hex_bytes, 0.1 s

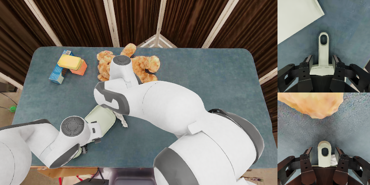R -119 837 276, -17 96 -20, 75 0 -66, 48. L -271 838 69, -19 98 -6, 30 0 -95, 43. Camera 863, 0 93 37, 100 0 0

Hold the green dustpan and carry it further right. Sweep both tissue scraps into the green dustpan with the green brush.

8008008008008008006F780080080080080080080D
